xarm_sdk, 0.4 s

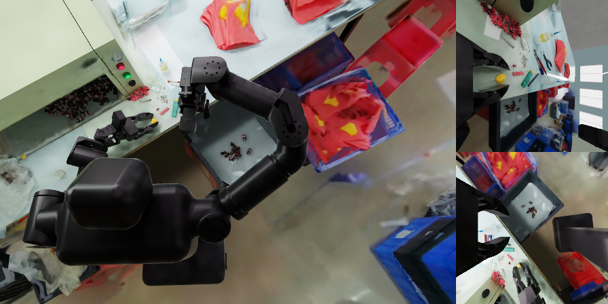R 377 -156 178, 0 0 -100, 12 99 0, 55. L 420 52 14, 50 -71 -49, -82 -57 0, 38. Camera 2 -260 1117, 24 -1 -97, -2 -100 0
right.set_servo_cartesian([377.0, -156.5, 178.4, 180.0, 0.1, 173.2])
right.set_gripper_position(491)
left.set_servo_cartesian([420.3, 52.4, 14.2, -179.4, -60.4, -55.6])
left.set_gripper_position(344)

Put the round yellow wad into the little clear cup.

right.set_servo_cartesian([377.0, -156.5, 178.3, 180.0, 0.1, 173.2])
right.set_gripper_position(497)
left.set_servo_cartesian([420.3, 52.4, 14.1, -179.2, -60.4, -55.8])
left.set_gripper_position(10)
